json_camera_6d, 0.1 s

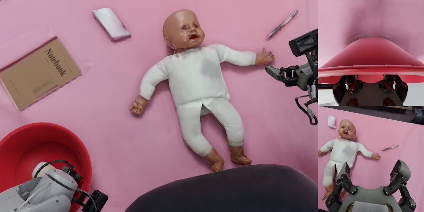R 326 -124 880, -34 -58 74, 90 -42 8, 121. L -269 227 979, -16 14 98, -51 83 -20, 66. Camera 1038, 0 -24 -97
{"right": {"position": [0.326, -0.124, 0.880], "rotation": [-0.267, -0.698, -0.665, 0.902, -0.424, 0.083], "gripper": 0.121}, "left": {"position": [-0.269, 0.227, 0.979], "rotation": [0.843, 0.535, 0.058, -0.515, 0.834, -0.201], "gripper": 0.066}}

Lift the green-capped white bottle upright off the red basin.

{"right": {"position": [0.326, -0.124, 0.880], "rotation": [-0.267, -0.698, -0.665, 0.902, -0.424, 0.083], "gripper": 0.121}, "left": {"position": [-0.273, 0.227, 0.988], "rotation": [0.839, 0.541, 0.057, -0.522, 0.829, -0.201], "gripper": 0.027}}
